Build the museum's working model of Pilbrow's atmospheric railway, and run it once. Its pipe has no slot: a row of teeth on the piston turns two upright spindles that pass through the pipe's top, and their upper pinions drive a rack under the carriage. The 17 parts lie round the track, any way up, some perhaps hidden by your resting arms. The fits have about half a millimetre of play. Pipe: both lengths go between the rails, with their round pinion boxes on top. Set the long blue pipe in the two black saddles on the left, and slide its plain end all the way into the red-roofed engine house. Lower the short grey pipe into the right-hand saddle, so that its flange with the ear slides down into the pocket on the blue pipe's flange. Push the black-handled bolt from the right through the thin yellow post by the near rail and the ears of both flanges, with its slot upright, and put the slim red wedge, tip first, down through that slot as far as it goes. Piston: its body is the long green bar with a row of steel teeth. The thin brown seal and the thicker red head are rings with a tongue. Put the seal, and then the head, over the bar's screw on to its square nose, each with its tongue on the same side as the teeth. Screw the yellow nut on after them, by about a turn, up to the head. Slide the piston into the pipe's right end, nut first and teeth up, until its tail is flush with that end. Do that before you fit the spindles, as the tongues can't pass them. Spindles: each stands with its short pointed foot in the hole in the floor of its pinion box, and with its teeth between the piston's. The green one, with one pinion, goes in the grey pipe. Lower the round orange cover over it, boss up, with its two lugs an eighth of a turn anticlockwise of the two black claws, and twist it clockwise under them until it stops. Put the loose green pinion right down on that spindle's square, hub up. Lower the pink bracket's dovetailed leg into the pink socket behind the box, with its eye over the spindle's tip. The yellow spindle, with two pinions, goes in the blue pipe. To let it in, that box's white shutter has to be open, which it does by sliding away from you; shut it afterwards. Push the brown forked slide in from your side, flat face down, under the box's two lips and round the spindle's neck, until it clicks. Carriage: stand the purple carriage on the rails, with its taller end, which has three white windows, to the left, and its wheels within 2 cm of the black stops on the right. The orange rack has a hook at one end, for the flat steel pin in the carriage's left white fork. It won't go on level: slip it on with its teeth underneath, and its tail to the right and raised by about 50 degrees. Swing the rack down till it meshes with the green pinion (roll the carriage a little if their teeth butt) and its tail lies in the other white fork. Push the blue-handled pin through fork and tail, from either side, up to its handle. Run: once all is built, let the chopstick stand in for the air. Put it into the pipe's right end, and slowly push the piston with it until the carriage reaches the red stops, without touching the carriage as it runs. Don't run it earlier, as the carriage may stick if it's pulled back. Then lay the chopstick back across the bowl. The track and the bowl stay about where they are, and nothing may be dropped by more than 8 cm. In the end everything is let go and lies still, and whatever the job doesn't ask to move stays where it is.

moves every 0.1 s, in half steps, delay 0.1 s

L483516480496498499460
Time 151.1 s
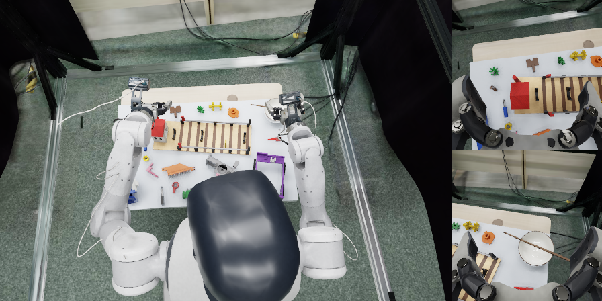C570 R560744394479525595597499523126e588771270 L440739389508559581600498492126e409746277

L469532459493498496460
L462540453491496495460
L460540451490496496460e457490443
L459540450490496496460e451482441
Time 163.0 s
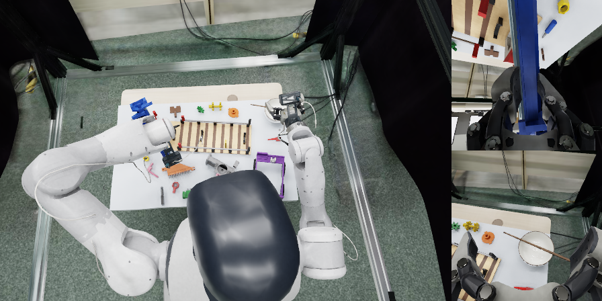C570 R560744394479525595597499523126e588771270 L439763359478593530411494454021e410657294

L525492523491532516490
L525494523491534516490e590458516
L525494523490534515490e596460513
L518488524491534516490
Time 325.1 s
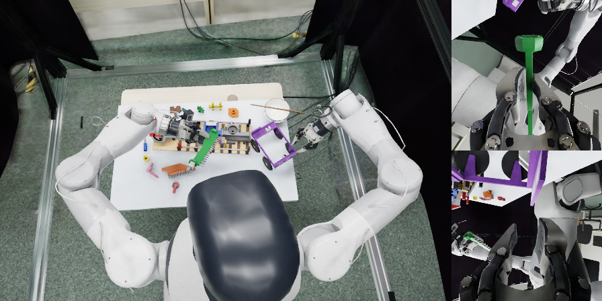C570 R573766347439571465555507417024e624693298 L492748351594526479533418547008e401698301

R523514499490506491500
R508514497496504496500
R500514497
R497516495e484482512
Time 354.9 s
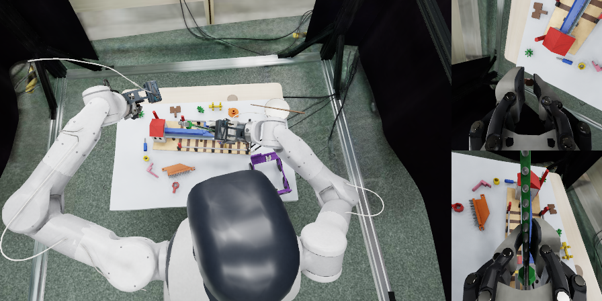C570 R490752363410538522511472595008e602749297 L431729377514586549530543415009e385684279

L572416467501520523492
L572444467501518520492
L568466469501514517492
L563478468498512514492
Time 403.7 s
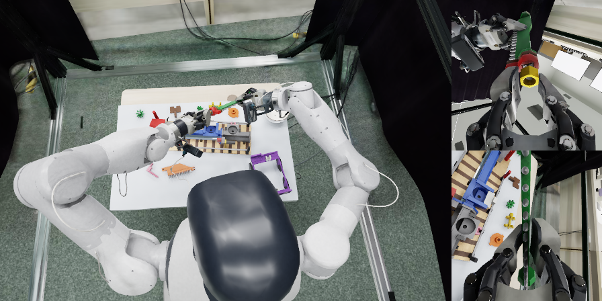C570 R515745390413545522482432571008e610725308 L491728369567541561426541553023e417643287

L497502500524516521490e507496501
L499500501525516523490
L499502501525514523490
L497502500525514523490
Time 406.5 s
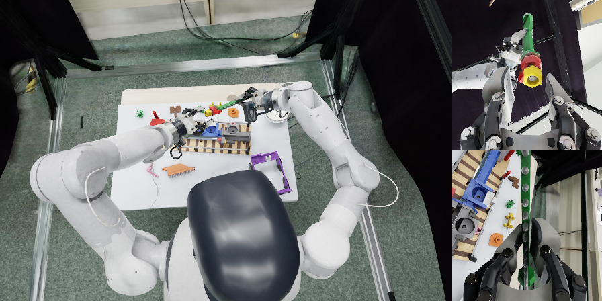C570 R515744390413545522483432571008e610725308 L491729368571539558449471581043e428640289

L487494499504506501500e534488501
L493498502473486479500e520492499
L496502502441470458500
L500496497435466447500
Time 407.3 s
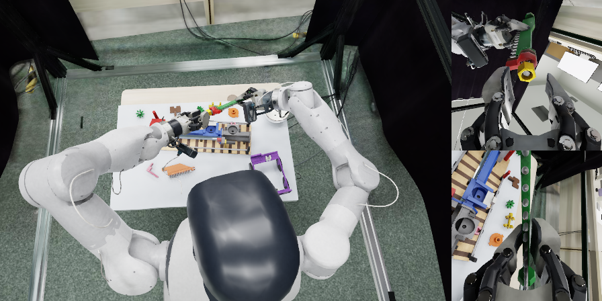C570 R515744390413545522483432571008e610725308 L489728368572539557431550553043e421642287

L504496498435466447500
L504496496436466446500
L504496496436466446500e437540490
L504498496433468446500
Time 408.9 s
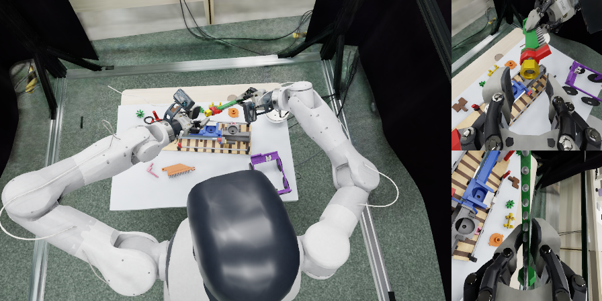C570 R515744390413545522483432571008e610725308 L489728367573539557567480429043e391670282

L500496503436464449500
L499498501433464449500
L499500501435464447500
L497500503436464449500
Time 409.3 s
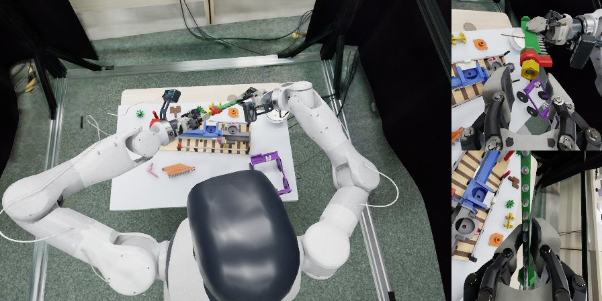C570 R515744390413545522483432571008e610725308 L489728367573539557561426472043e388676281

L499500501435466450500
L499500501435466450500e488534495
L497500503435464450500e488536495
L500502506464480471500
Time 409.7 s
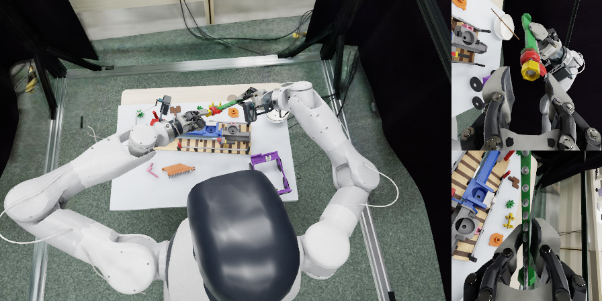C570 R515744390413545522483432571008e610725308 L489728367573539557528408528043e387680281

L507504507493496493500
L510506509
L505504507
L499502504
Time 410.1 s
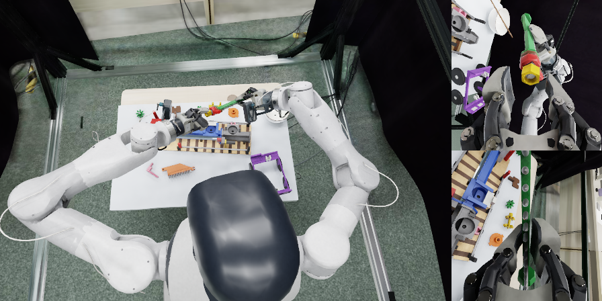C570 R515744390413545522483432571008e610725308 L491729368573539557519409538043e387683282

hold
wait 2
L500500500500500500494
L500500500500500500494
L500500500500500500488
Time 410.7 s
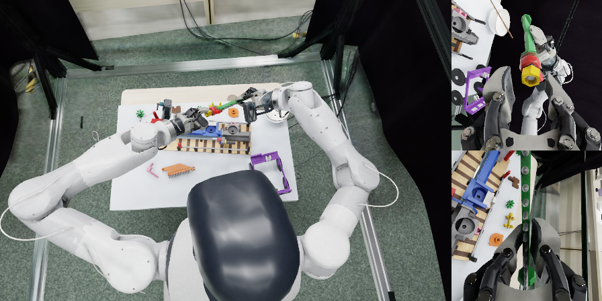C570 R515744390413545522483432571008e610725308 L491729368573539557519409538040e387683283

L500500500500500500488
L500500500500500500488
L500500500500500500488
L500500500500500500488
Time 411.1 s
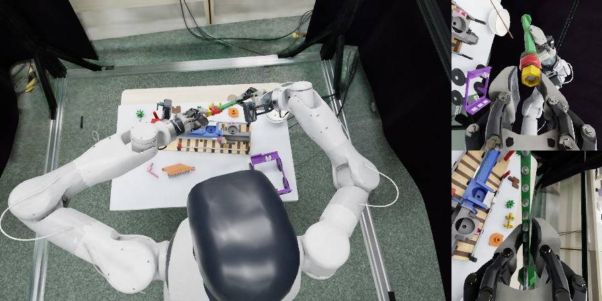C570 R515744390414545522482432571008e610725308 L491729368573539557519409538025e387683283

L500500500500500500488
L500500500500500500494
L500500500500500500494
L500502500500500500494
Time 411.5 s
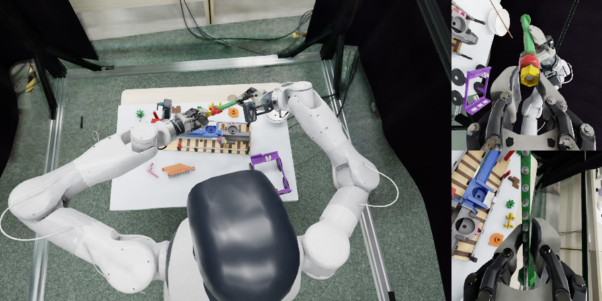C570 R515744390414545522482432571008e610725308 L491729368573539557519409538022e387683283

L500500500500500500504
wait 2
L500502500524512518500
L500502500548524537500
L500500500500500500500
L500500500500500500500
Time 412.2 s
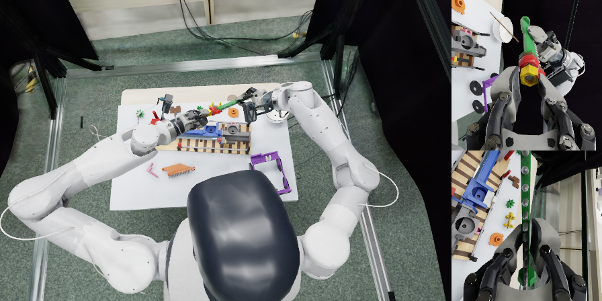C570 R515744390414545522482432571008e610725308 L491729369572538557531408523023e387682283

L500500500516508512500
L500500500506502505500
L500500500500500500522
L500500500500500500522
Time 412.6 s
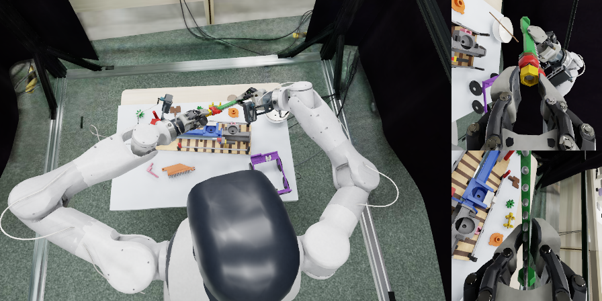C570 R515744390414545522483432571008e610725308 L491729369572538558533408519025e387682283

L500500500500500500516
hold
hold
hold
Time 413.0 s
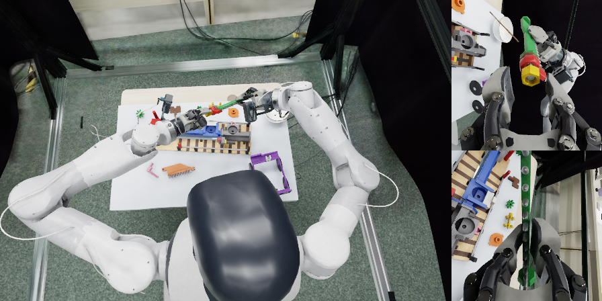C570 R515744390413545522483432571008e610725308 L491729369572538557533408519044e387682283

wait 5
L496496496495500503500
L492492491489498506500
L495490493466482481500
L500492497444468455500
L499502499435464450500
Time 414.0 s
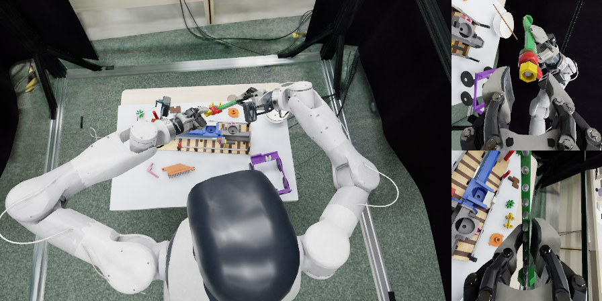C570 R515744390413545522483432571008e610725308 L490727368571542556521411540044e387681282

L499502501435462450500
L499502501436462451500
L499502501438462450500e493528496
L503502503464478471500e499524501
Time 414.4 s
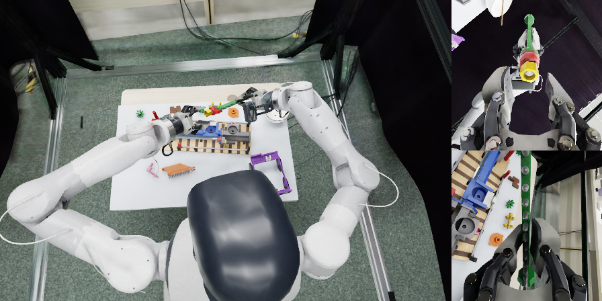C570 R515744390413545522483432571008e610725308 L490728368571543556474442577044e386684282

L509506505493496493500
L512506508
L506504505
hold
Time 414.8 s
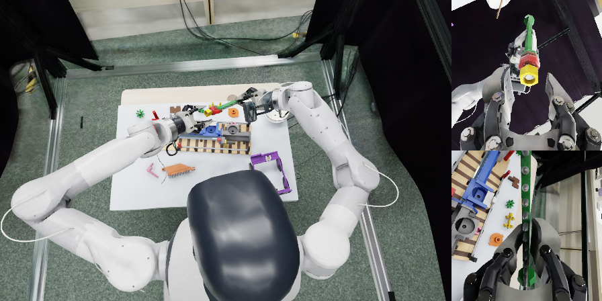C570 R515744390413545522483432571008e610725308 L491728369571542556466452581044e387687283

hold
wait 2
L500502500500500500494
L500500500500500500494
L500500500500500500488
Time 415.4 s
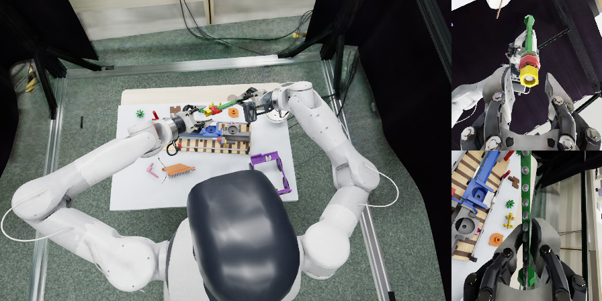C570 R515744390413545522483432571008e610725308 L491728369572542556466452581041e387687283

L500500500500500500488
L500500500500500500488
L500500500500500500488
L500500500500500500488
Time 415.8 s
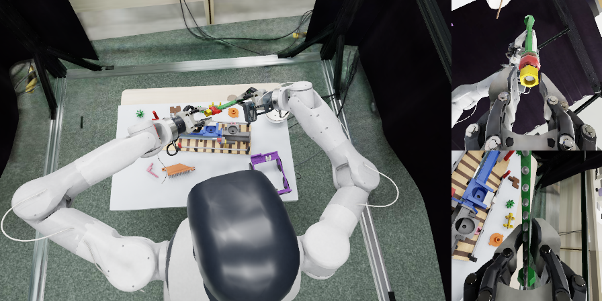C570 R515744390413545522483432571008e610725308 L491728369572542556466452581025e387687283

L500500500500500500488
L500500500500500500494
L500500500500500500494
L500500500500500500494
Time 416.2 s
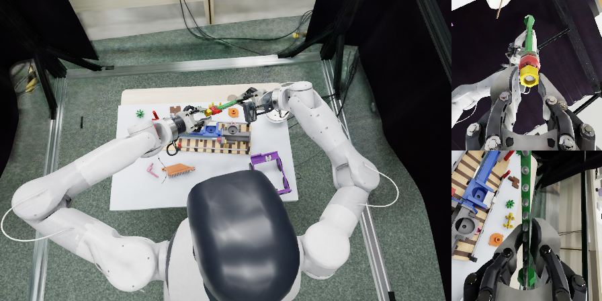C570 R515744390413545522483432571008e610725308 L491728369572542556466452581023e387687283

L500500500500500500504
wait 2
L500500500522512517500
L500500500546526536500
L500500500552530541500
L500500500549530541500
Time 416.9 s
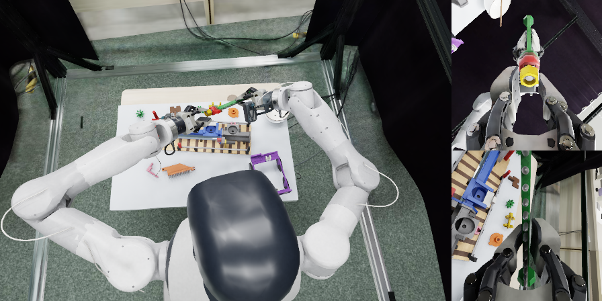C570 R515744390414545522483432571008e610725308 L491729369571542556486430570023e387686283

L500500500549530541500
L500500500552530541500
L500500500552532541500
L500500500552530541500e501502501
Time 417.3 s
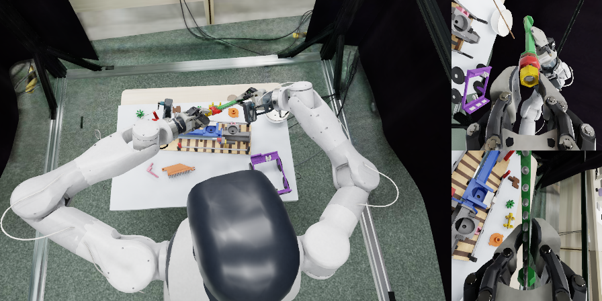C570 R515744390414545522483432571008e610725308 L491729369571542556524410537023e387684284

L501500501552530541500e501502501
L501500501551530540500
L500500500551530540500
L500500500552530541500
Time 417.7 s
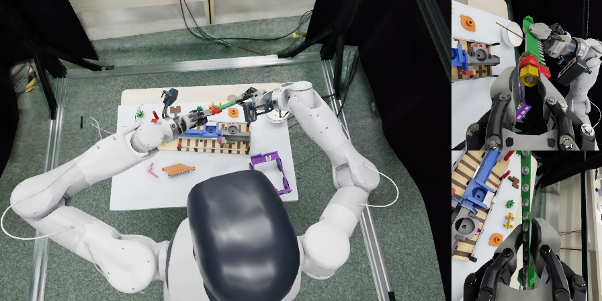C570 R515744390414545522483432571008e610725308 L492729369571542556555417492023e388683284

L500500500552530541500
L500500500552530541500
L500500500552530541500
L500500500551530542500e501500501
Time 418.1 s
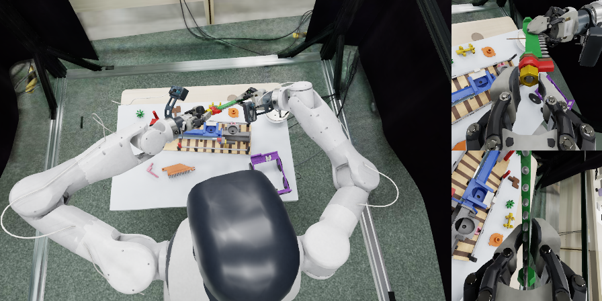C570 R515744390414545522483432571008e610725308 L492729369571541557570449449023e389680284

L500500500551530542500e500502500
L501500501551530540500
L501500501551530540500
L500500500551530540500
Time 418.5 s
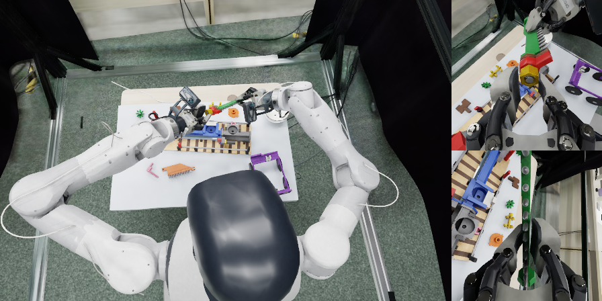C570 R515744390414545522483432571008e610725308 L492729370571542557563497423023e389679285

L500500500552530541500
L500500500552530541500
L500500500552532541500e501498501
L500500500552532541500e500500500
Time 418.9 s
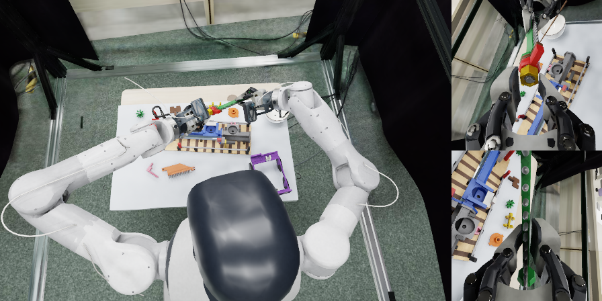C570 R515744390414545522483432571008e610725308 L492729370571541557537546419023e390676285

L500500500551530540500
L500500500551530540500
L501500499551530540500
L500500500552530541500
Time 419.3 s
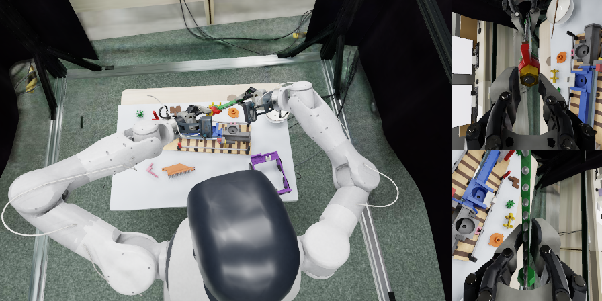C570 R515744390413545522483432571008e610725308 L492729370572541556500580441023e391675286

L500500500552530541500
L500502500552530541500
L500500500500500500500
L500500500500500500500
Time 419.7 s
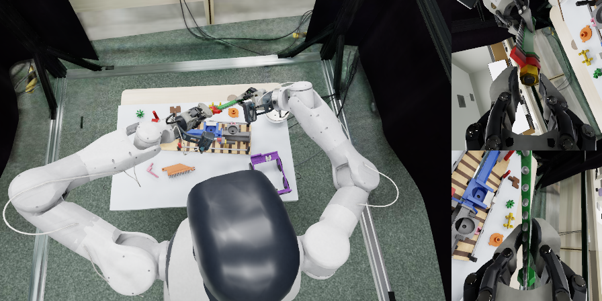C570 R515744390414545522482432571009e610725308 L492729370572541556471591471024e392672286

L500498500516508512500
L500500500506504505500
L500500500500500500521
L500500500500500500521
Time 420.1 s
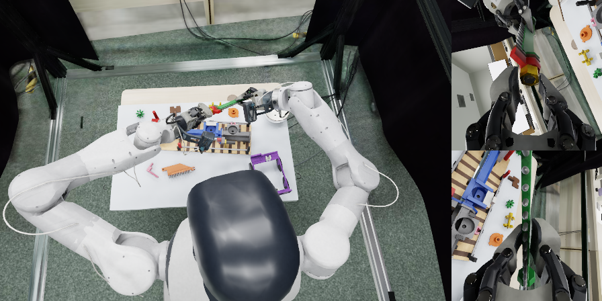C570 R515744390414545522483432571009e610725308 L492729370572541556468591475027e392672286

L500500500500500500514
hold
hold
hold
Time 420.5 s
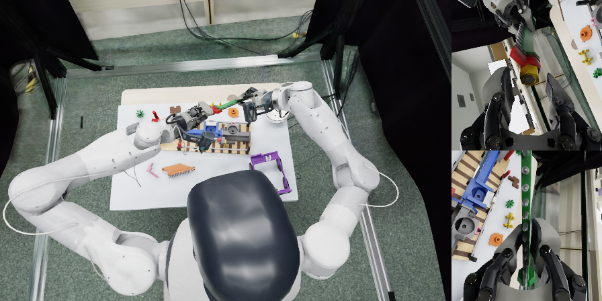C570 R515744390414545522483432571008e610725308 L492729370572541557468591475043e392672285

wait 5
L481492486
L463484472
L459492474486496495500
L466502481471492490500
L467508489467490489500
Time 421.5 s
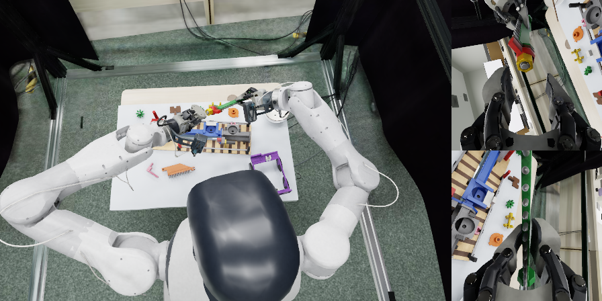C570 R515744390414545522483432571008e610725308 L486728366572543554471590467043e388672279

L466508494467488489500
L464512495467488492500
L466514494467488492500
L467514495467486492500
